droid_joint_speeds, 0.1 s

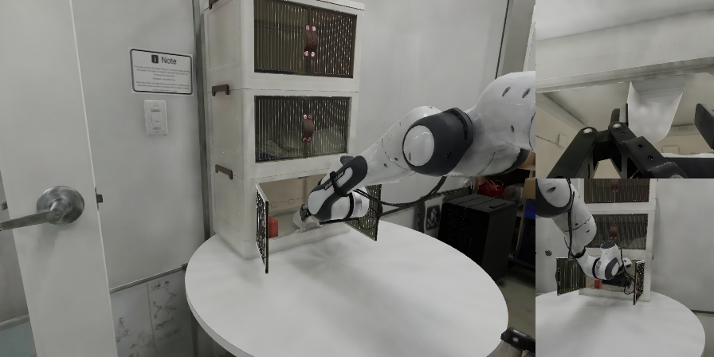R joints -16 78 3 -54 -1 175 -2, 876 -231 72, 65 -17 -74, 25 97 1, 63. Camera 46 500 486, 82 -53 -23, -54 -84 0

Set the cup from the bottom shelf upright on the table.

[-0.02, 0.27, 0.06, 0.35, -0.01, 0.10, -0.05, 0.17]
